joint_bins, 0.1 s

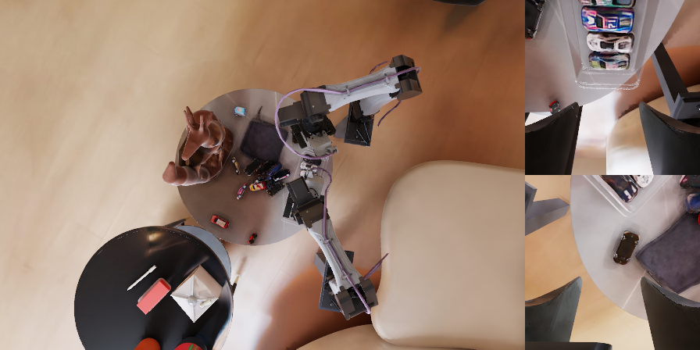R joints 23 81 66 -79 -19 -101, 195 -201 137, -19 28 -94, 84 55 0, 70. L joints -55 95 73 -65 1 41, 175 92 108, 1 -5 -100, -99 11 -1, 70. Camera 300 26 1290, 2 -4 -100, -99 -16 -1

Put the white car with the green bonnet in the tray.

128 128 128 128 128 128 206 128 130 126 129 128 129 207
